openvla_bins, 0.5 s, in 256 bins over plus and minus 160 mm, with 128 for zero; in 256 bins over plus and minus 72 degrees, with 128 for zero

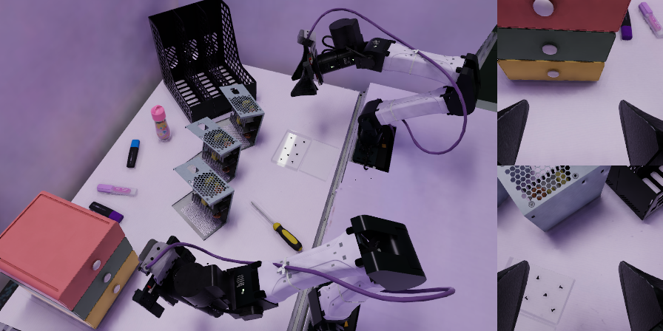R 137 -247 1132, -91 21 35, 11 -70 70, 82. L -206 225 780, -87 -20 45, 43 -76 48, 82. Camera 942, 0 -60 -80

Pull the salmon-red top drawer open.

128 128 128 128 128 128 255 107 137 126 127 126 125 255
